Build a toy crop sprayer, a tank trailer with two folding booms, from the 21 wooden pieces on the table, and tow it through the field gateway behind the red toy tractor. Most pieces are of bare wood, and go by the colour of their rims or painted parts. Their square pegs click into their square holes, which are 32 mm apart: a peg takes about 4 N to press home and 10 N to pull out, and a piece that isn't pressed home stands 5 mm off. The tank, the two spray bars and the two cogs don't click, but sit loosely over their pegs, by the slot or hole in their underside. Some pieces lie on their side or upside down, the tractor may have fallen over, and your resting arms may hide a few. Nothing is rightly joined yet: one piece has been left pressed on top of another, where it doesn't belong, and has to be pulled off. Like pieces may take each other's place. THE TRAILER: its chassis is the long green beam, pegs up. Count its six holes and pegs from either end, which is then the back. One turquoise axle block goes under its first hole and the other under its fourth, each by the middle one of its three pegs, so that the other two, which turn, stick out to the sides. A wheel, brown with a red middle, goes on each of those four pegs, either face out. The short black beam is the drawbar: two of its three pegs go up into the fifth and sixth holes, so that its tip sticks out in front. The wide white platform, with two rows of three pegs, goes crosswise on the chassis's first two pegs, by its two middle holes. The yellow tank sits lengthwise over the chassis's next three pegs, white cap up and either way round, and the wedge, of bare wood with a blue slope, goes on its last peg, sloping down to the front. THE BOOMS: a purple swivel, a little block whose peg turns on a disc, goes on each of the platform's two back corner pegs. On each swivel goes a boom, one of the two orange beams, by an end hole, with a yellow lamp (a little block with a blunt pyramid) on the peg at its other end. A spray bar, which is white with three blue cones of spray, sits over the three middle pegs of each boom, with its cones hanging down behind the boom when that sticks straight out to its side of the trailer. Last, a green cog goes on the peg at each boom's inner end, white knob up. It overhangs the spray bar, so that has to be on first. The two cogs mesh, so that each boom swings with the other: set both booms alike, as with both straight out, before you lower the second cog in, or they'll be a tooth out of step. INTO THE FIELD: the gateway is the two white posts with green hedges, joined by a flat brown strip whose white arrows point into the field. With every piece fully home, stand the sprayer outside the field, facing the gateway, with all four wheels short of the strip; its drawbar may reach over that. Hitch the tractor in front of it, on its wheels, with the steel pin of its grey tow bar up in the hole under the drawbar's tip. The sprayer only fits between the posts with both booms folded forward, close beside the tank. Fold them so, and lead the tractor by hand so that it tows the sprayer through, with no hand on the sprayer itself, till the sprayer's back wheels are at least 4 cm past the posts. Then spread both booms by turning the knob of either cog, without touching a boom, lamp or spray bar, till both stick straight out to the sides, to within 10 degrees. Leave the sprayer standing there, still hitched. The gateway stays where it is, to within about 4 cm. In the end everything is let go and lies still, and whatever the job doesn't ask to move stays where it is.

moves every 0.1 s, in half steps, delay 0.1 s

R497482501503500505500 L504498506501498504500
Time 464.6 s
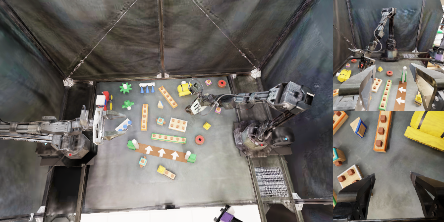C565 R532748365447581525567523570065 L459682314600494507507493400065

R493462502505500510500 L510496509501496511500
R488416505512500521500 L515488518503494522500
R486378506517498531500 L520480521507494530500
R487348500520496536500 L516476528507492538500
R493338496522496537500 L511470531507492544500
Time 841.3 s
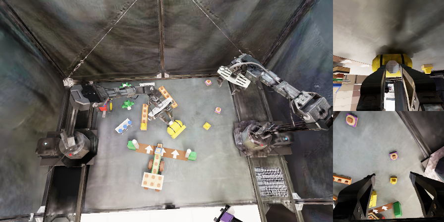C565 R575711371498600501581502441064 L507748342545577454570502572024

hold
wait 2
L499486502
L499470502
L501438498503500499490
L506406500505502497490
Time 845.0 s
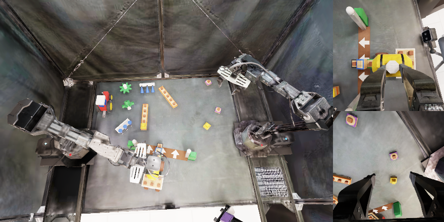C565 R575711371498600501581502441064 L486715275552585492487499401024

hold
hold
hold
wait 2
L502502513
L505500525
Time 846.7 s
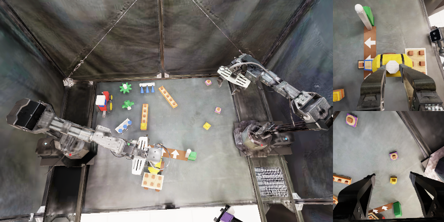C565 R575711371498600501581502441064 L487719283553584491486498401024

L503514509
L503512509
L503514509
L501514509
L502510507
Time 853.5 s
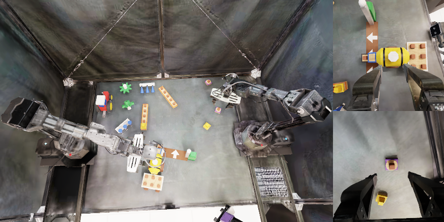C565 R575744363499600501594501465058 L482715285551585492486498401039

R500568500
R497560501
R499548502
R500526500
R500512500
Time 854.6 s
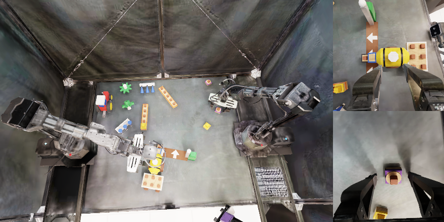C565 R575757363499600501594501465051 L482715285551585491486498401039

R500500500500500500460
R502500501500500500470
R500500500500500500470
R499498502500500500470
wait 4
R499484502
R499470502
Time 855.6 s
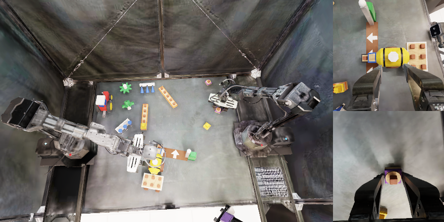C565 R575757363499600500594501465031 L482715285552585491486498401039

R475458507502496501490
R449450515504494501490
R403456513502486501490
R370464511502480501490
R351474498501478503490
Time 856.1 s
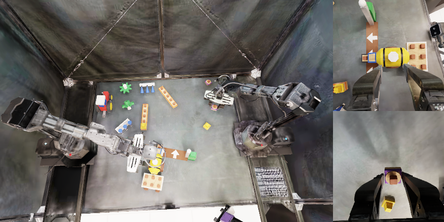C565 R565749364500600500595500470031 L482715285552585491486498401039

R346480488501478503490
R345486471501480503490
R345488458501480503490
R352492444501478503490
R357494435501478503490
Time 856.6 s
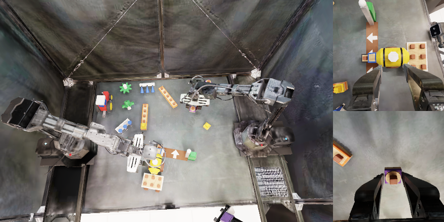C565 R533747358500600500599500486031 L482715285552585491486498401039

R364496420501480503490
R369498411501480503490
R385498406501482503490
R398498406501484503490
R425496427503488503490
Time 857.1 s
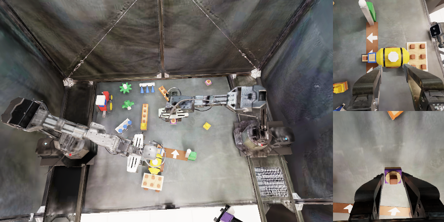C565 R507750340501600500600499501031 L482715285552585491486498401039

R446494447503490505490
R469488473501496504490
R480486489
R487484500
R490484499
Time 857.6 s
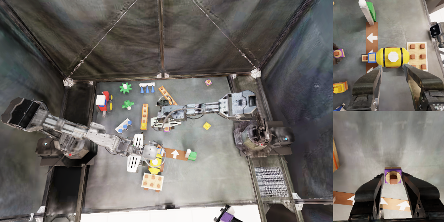C565 R500751331501600500600499507031 L482715285552585491486498401039

R490484499
R492484499
R494488498
R498490499
R496492499
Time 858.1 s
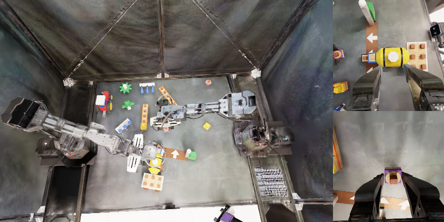C565 R499750331500600501600500507031 L482715285552585491486498401039

R498492499
R498492499
R498496499
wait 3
R499510497
R500518500
R501532498
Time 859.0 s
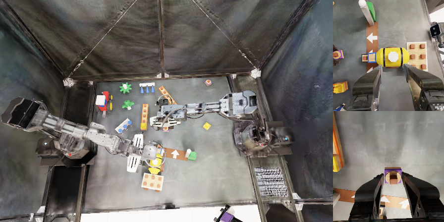C565 R499749331499600501600501507031 L482715285552585491486498401039

R506546502
R509550499
R513548500502500494490
R515540499502500494490
R513530500500500494490
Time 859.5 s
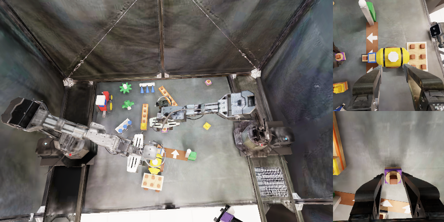C565 R497753331496600501600504506031 L482715285552585491486498401039

R513526498500500494490
R513526498501500492490
R515526501501500492490
R513524500500498494490
R509516499
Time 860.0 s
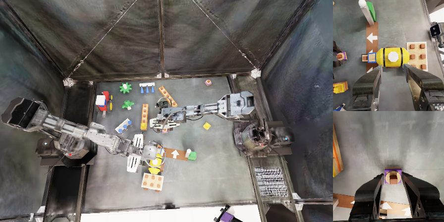C565 R498755331497600502600503506031 L482715285552585491486498401039

R508512501
R504506501
R501502503
R500500500
hold
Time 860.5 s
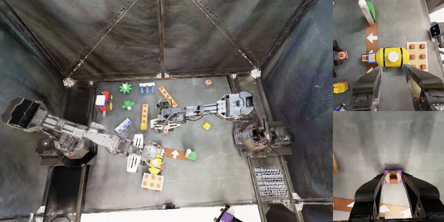C565 R499757331499600502600501507031 L482715285552585491486498401039

hold
hold
R499498502500500500517
R500500500500500500517
R501502503500502500515
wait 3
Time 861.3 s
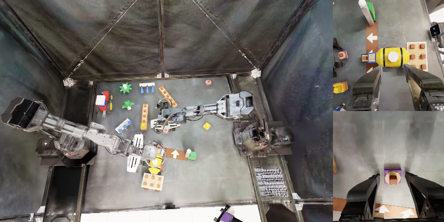C565 R499757331499600502600501507046 L482715285552585491486498401039

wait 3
R500484500
R498468499
R502442513500498500500
R501414523
R518408561500490506500 L506494513503498503500
R538414598500484506500 L515488519504496508500
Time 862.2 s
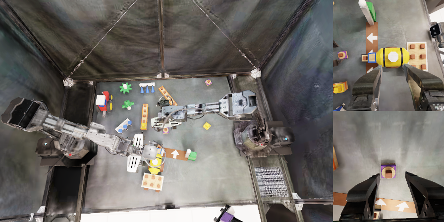C565 R501750333501600501600499509046 L482715285551585492486498401039

R559426618501480504500 L538504557508490520500
R572434620499480502500 L560520593512486529500
R584440609500478500500 L569538625510482539500
R589442602500478500500 L564544639507480542500
R598446595499478502500 L551552647503482543500
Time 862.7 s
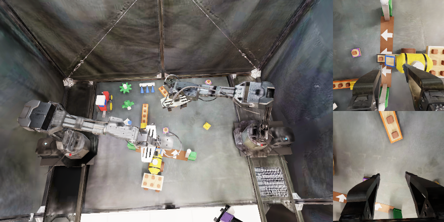C565 R515735356500600501596500526046 L492719300534594501493503400039

R603446590499476502500 L540554650499484542500
R611448580499476502500 L525560638496486539500
R615450573500476500500 L512564626493486535500
R621454562500476500500 L502558578495492522500
R627458556500474500500 L500548540498496508500
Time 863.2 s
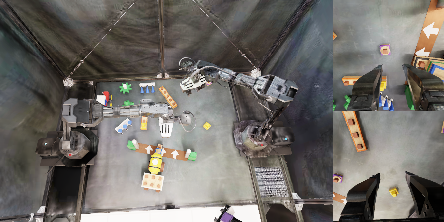C565 R539725375499600500589501546046 L499734329503600502503501400039

R622460544502474501500 L501522509
R617466534500478500500 L500508500
R589476518499482502500 L496502501
R565484513499488502500 L494500500
R534494505500494500500 L493500502
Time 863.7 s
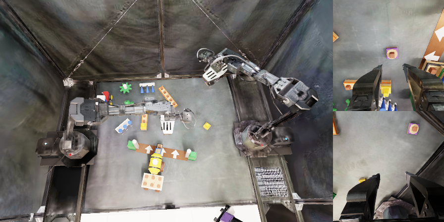C565 R564717384499600501579501561046 L500738332502600501504501400039

R513498500 L494498500
L496498499
L496496501
L497496501
L500494500
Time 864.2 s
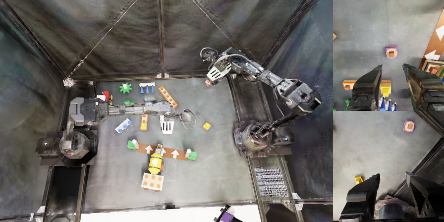C565 R567716384499600501579500562046 L499739332501600501504501400039

L501494503
L501492503
L501494503
L503494499
hold
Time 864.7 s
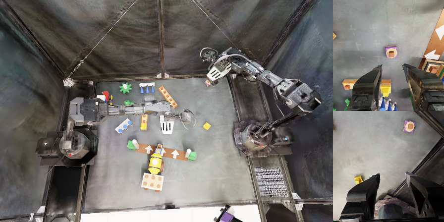C565 R567716384499600501578500562046 L499739332501600501504501400039

hold
hold
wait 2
L499514502
L500528500
L497552501
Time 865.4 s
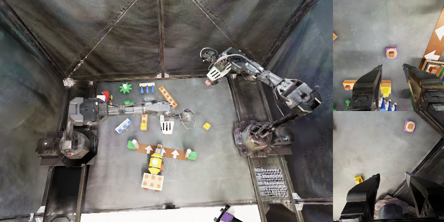C565 R567716384499600500578501562046 L500739332502600501504501400039

L496574499499498502500
L496576501
L494572498498498506500
L494548500498498506500
L492534499500498506500
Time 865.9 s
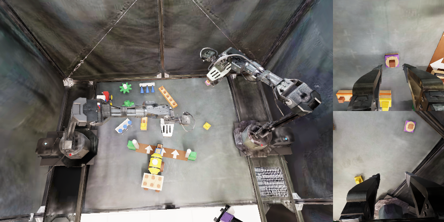C565 R567716384499600500578501562046 L500748332504600501504501400039

L491524501500498506500
L492522499
L492522499498498506500
L492520499
L494516500
L496510501
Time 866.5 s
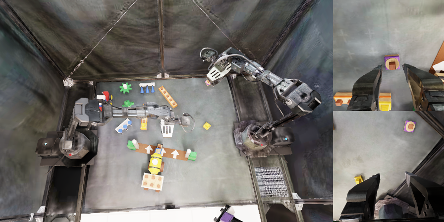C565 R567716384499600500578501562046 L500751332503600501504501400039

L497506501
L497504501
hold
hold
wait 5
L500498500500500500461
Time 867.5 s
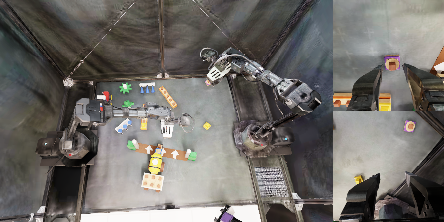C565 R567716384499600500578501562046 L499752332502600501504501400039

L499498502500500500461
L500500500500500500475
L500500500500500500488
L500500500500500500488
L502498501500500500488
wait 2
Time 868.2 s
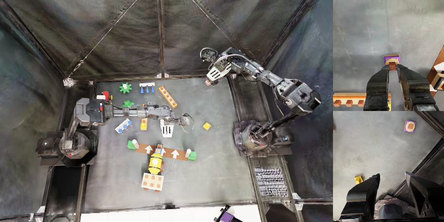C565 R567716384499600500578501562046 L499752332501600501505501400012

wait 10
L500484500
L502468501
L506446481501502498490
L514424463501504496490
L524400426502508494490
L528388389501514496490
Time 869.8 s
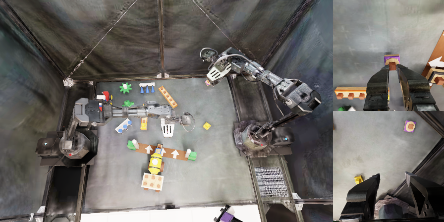C565 R567716384499600500578501562046 L500746330500600500506500400012

L522382368501516496490
L514380366501516496490
L500388365501514496490
L492392363499514496490
L482426353499516496490
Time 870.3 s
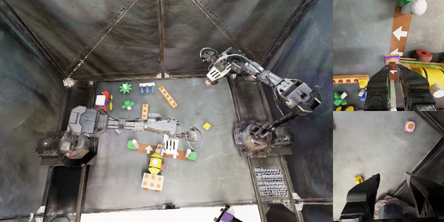C565 R567716384499600500578501562046 L503725304499600501497501400012

L476460347499516496490
L465486342499518496490
L459502342499518497490
L455510361499516497490
L450516376500514500490
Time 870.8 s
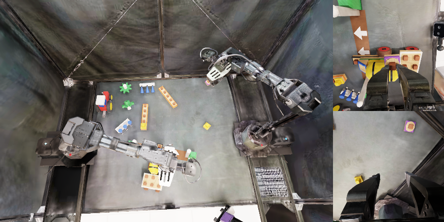C565 R567716384499600500578501562046 L498721272501600500487501401012

L461524420502510501490
L470526457502506501490
L482528486
L486526498
L488518498
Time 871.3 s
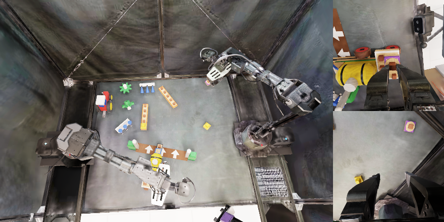C565 R567716384499600500578501562046 L493726259501600500483501402012

L490508497
L490500497
L490498499
L492498499
L490498497
L493496496
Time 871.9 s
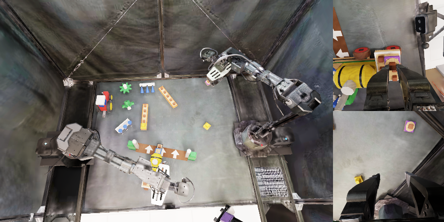C565 R567716384499600500578501562046 L492728259501600501483501401012

L494494494
L497492495
L500492500
hold
hold
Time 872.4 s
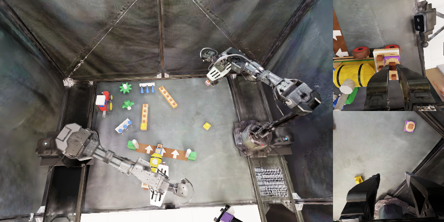C565 R567716384499600500578501562046 L492728259501600501482501402012

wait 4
L501502496
L502504494501498498490
L499510496
L497516497
L495512496
L499506497
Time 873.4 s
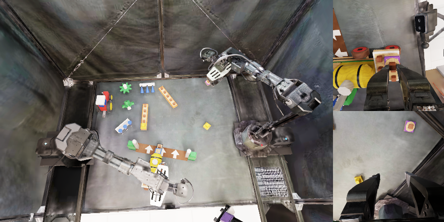C565 R567716384499600500578501562046 L492729259502600501483502401012

hold
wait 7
L496504501
L493504502
L494504500
L496504501
